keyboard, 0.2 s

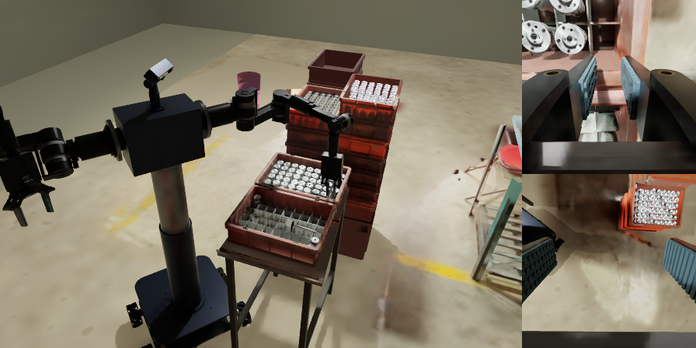R -688 801 924, 17 95 -27, -36 -19 -91, 84. L 331 1122 1487, 6 100 -3, 92 -6 -39, 22. Base. Head 45 42. Camera 1279, 0 56 83, 100 0 0

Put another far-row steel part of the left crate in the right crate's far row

L> d20 f6 w50 z2
